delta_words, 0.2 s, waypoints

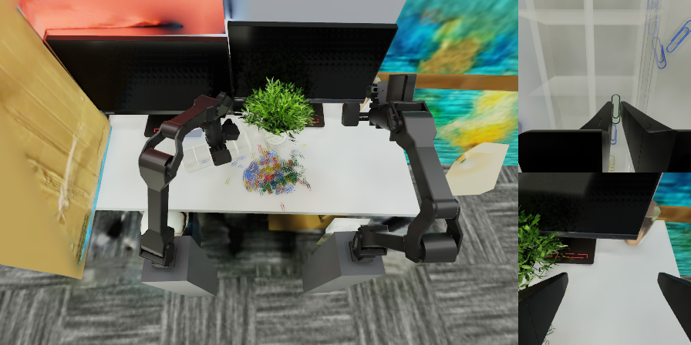R 329 618 538, -1 67 75, 100 -2 3, 86. L -141 853 537, -1 100 -2, 35 -1 -94, 7. Camera 890, 1 88 47, 100 -2 0

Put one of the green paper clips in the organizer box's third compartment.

R right 0 open 1 L left 1 down 3 open 10
